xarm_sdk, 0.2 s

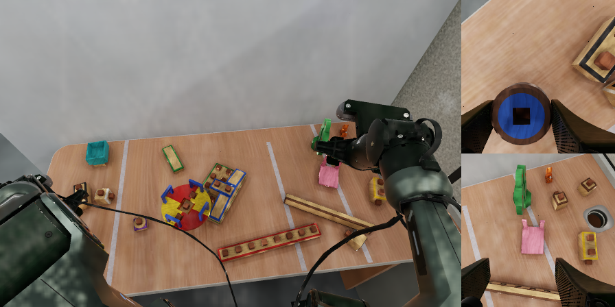R 273 -251 199, 49 -18 -85, -34 -94 0, 59. L 237 399 50, 14 19 -97, 80 -60 -1, 51. Camera -31 33 657, 59 -6 -80, -10 -100 0
right.set_servo_cartesian([273.4, -250.7, 198.8, 179.8, -31.6, -19.5])
right.set_gripper_position(506)
left.set_servo_cartesian([236.6, 398.8, 49.7, -179.6, -13.8, 53.0])
left.set_gripper_position(435)

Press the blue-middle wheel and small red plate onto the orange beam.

right.set_servo_cartesian([273.4, -250.7, 198.6, 179.8, -31.7, -19.5])
right.set_gripper_position(510)
left.set_servo_cartesian([255.4, 356.5, 101.7, -179.4, -15.3, 40.0])
left.set_gripper_position(82)
